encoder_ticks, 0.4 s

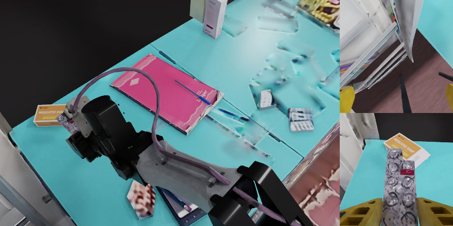R joints 42 139 108 -1 -4 -2, 484 144 104, 59 62 -52, 73 -69 0, 35. L joints 12 78 97 -84 6 11, 273 351 307, 43 -1 -90, -1 -100 1, 94. Camera 68 -33 698, 61 -4 -79, -7 -100 0
2529,3629,3279,2039,2006,2024,35,2182,2932,3152,1088,2113,2171,94

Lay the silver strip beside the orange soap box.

2563,3800,3579,1876,2037,2045,29,2182,2932,3152,1088,2113,2171,94
